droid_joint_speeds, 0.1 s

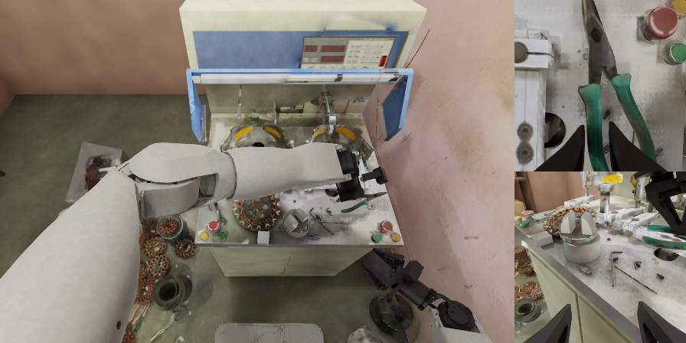R joints 36 -12 -15 101 -9 16 55, 330 -264 93, 70 69 -19, 71 -71 2, 53. L joints 64 6 -101 -68 48 40 22, 525 -246 103, 2 -43 -90, -100 -6 1, 19. Torso joints -135. Base. Head 0 58. Camera 160 60 831, 53 0 -85, 0 -100 0

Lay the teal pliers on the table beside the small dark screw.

[0.00, 0.00, 0.00, 0.00, 0.00, 0.00, 0.00, 0.40, -0.31, -0.02, -0.08, 0.30, -0.12, -0.15, 0.07, 1.00, 0.000, 0.000, 0.000, 0.00, 0.00, 0.00]
